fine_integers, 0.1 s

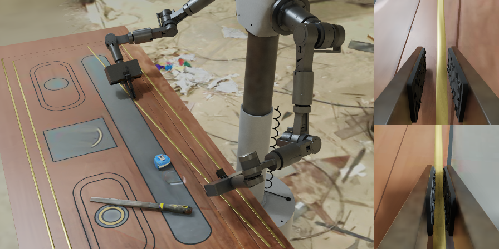R 541 -263 18, -8 77 -64, 99 11 0, 6. L 452 470 17, 11 -76 -64, -99 -14 -1, 18. Base. Camera 1133 1839 1370, -31 -76 -57, -92 38 0
54094,-26332,1842,-15861,-17757,-7508,605,45237,46969,1653,18382,-15941,8679,1759,0,0,0

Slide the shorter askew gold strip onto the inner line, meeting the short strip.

54074,-27253,1844,-15886,-17757,-7486,592,45251,46974,1652,18400,-15930,8688,1814,1,0,0
